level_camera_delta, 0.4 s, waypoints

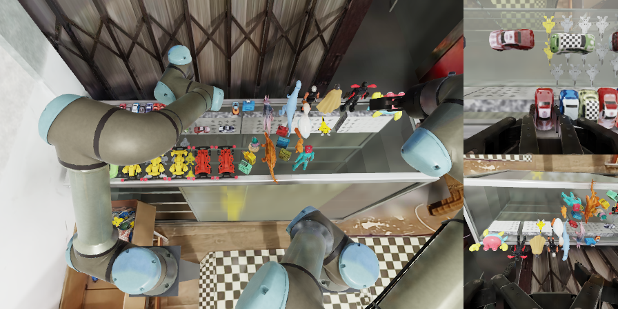R 415 597 400, -1 88 48, -100 1 -3, 87. L -166 1013 670, 0 100 1, -100 0 -1, 28. Camera 1033, 1 92 40, 100 -1 0

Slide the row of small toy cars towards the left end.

L482499500500500500498
